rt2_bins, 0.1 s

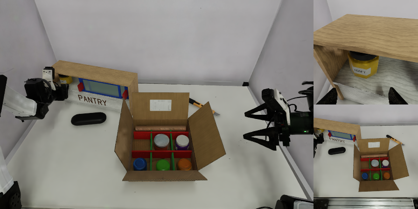R 190 -279 274, 31 85 -42, -94 33 0, 85. L 542 444 123, 97 1 -24, 1 -100 0, 68. Camera -183 -18 678, 74 0 -67, 2 -100 2

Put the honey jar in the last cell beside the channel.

0 128 128 128 128 128 128 24 135 128 128 128 129 129 71
